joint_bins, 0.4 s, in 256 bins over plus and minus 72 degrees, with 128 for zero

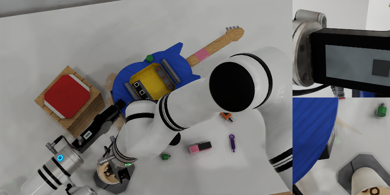R joints 103 103 -7 77 117 -26 -23, 237 65 80, -4 24 -97, -98 -22 -1, 8. L joints -25 -110 164 28 -32 72 -287, 360 17 151, 54 -84 0, -1 0 -100, 18. Camera 109 15 1037, 28 -6 -96, -22 -97 0

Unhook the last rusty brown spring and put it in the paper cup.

127 128 129 126 129 126 125 85 128 128 128 128 128 128 128 0
